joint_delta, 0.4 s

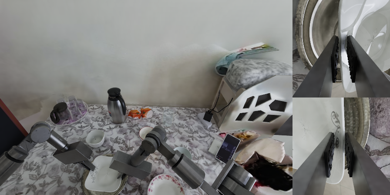R joints 141 -104 -137 -69 42 89 64, 367 125 71, 5 43 -90, -12 -89 -43, 13. L joints -105 -68 120 -112 -55 97 -37, 407 283 73, -9 -49 -87, -11 -86 50, 10. Torso joints 257. Base. Camera 56 1 798, 80 0 -61, 0 -100 0

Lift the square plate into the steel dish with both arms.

R501499481512507480506494 L511504497507503490516493 B500500500
